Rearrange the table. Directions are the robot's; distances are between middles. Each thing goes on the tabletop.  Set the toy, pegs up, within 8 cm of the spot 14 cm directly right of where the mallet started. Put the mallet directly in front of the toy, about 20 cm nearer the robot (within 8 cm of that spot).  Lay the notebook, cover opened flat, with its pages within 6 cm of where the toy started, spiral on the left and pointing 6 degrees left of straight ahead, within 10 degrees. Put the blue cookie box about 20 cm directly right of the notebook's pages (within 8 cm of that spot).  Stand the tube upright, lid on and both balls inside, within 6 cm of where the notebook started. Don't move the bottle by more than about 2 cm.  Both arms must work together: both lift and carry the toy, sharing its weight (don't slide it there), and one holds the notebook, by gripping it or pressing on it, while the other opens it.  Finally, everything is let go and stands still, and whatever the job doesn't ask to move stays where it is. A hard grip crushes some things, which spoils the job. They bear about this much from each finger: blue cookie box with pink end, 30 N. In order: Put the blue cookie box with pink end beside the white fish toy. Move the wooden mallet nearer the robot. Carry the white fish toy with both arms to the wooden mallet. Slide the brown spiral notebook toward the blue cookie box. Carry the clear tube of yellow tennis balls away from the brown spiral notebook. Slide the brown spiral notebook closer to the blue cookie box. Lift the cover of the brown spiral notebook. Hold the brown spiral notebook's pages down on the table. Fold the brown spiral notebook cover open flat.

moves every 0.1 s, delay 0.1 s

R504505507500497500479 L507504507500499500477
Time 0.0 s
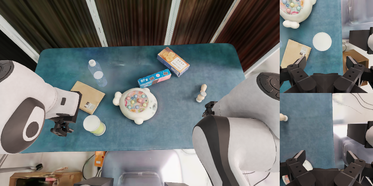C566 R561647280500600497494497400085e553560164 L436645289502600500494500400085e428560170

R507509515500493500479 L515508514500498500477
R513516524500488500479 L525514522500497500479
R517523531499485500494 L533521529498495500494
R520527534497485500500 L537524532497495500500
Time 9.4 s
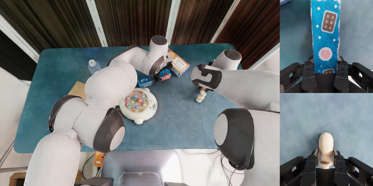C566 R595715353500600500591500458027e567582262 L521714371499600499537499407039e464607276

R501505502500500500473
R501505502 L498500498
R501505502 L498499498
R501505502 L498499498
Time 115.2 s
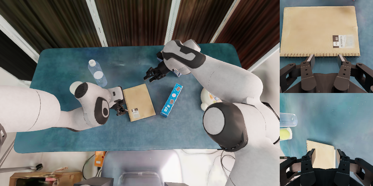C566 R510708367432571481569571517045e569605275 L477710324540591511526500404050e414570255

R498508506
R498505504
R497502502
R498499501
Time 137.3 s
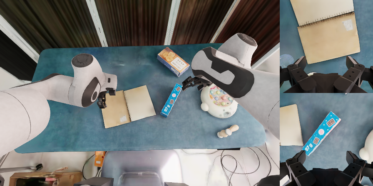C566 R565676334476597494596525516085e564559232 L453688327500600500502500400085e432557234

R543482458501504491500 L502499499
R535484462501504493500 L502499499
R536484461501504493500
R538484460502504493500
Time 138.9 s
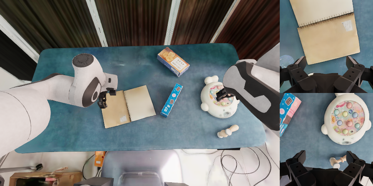C566 R600666317497600499600503509085e562554216 L454688327500600500502500400085e432557234

R510492473501503498500
R509492474501503498500
R509492474501502498500
R507493475
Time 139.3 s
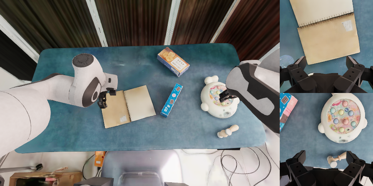C566 R603665315499600499600501509085e561554215 L454688327500600500502500400085e432557234

R504494476
R502495477
R501495478
R501495478
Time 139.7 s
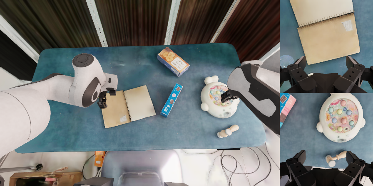C566 R603665315499600499600501509085e561553214 L454688327500600500502500400085e432557234

R500495480
R500495482
R499495484
R500496485
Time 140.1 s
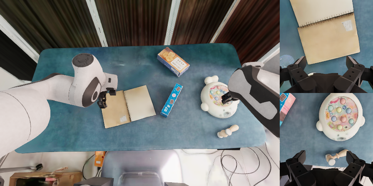C566 R604665313500600500600501509085e560553213 L454687327500600500502500400085e432556234

R500496485
R500496485
R500496485
R500496485
R500496485
R499496487
R499497490
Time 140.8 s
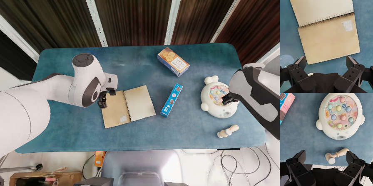C566 R604664311500600500600500508085e560553212 L454687327500600500502500400085e432556234

R498498495
R498500499
hold
R499501502
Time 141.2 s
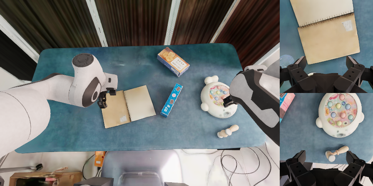C566 R604663309500600500600500508085e558553209 L454687327500600500502500400085e432556234

R499501502
R499501502
R499501502
R499501502
R499501502
R499501502
R499501502
R499501502
R499501502
R499501502
R499501502
R499501502
R499501502
R499501502
R499501502
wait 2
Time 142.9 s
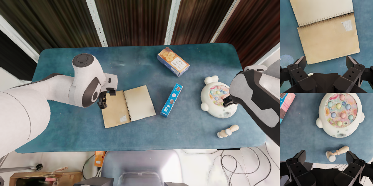C566 R604664309500600500600500507085e558553209 L454687327500600500502500400085e432556234

done
